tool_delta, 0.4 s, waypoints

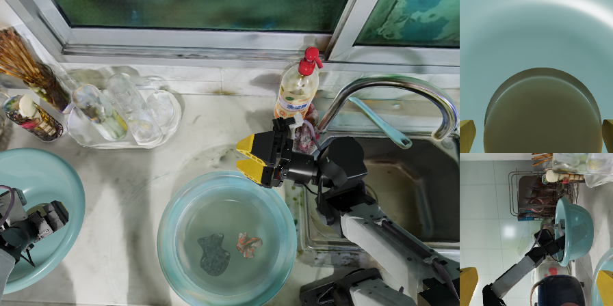R 25 541 202, -98 1 21, 1 100 -2, 93. L -479 748 105, -26 88 40, 85 0 53, 93. Camera 768, 0 93 36, 100 0 0

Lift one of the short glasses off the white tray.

R500500500500500500501 L503500497500501499501
